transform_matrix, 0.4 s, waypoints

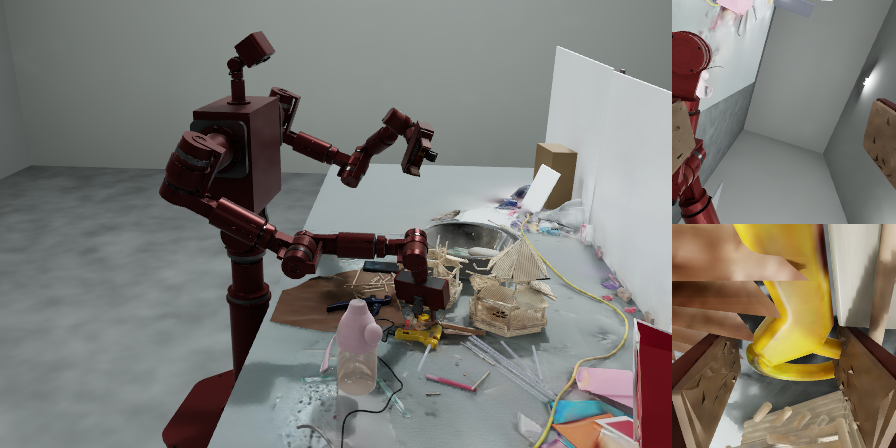R 574 -161 15, 11 32 -94, -95 32 0, 40. L 537 -56 438, 18 -98 -8, 31 -2 95, 74. Base. Head 1 55. Camera 630 -1761 868, -18 92 -34, 98 19 0
right matrix: -0.299 -0.948 0.113 0.574 -0.891 0.320 0.322 -0.161 -0.341 -0.004 -0.940 0.015; gripper: 0.040
left matrix: 0.934 0.309 0.180 0.537 0.195 -0.017 -0.981 -0.056 -0.300 0.951 -0.076 0.438; gripper: 0.074
base: 0.000 0.000 0.000
head: 0.015 0.959

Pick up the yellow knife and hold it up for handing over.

right matrix: -0.299 -0.948 0.113 0.573 -0.892 0.320 0.321 -0.164 -0.340 -0.004 -0.940 0.016; gripper: 0.039
left matrix: 0.934 0.309 0.181 0.537 0.196 -0.018 -0.980 -0.056 -0.300 0.951 -0.077 0.438
